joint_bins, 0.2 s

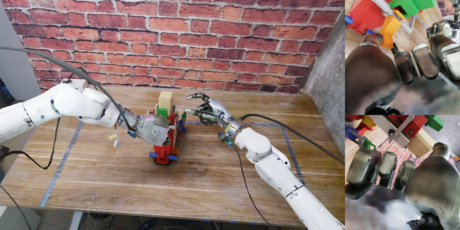R joints -34 -45 -34 -97 38 -2 7, 634 -45 280, 11 99 0, -98 10 19, 70, tips -9 -121 249, -6 -204 250, 12 -136 156, 36 -137 150, 50 -146 133. L joints -24 62 83 -112 76 -45 11, 520 55 231, 63 -5 -78, -7 -100 1, 19, tips -39 156 226, -39 187 225, -16 150 130, 6 152 125, 21 163 111. Camera 35 -25 880, 68 4 -74, 7 -100 0

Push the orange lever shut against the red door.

128 128 128 128 128 128 128 192 128 128 128 128 128 128 128 128 128 128 128 128 128 128 128 128 128 128 128 128 128 128 37 128 128 128 128 128 128 128 128 128 128 128 128 128 128 128
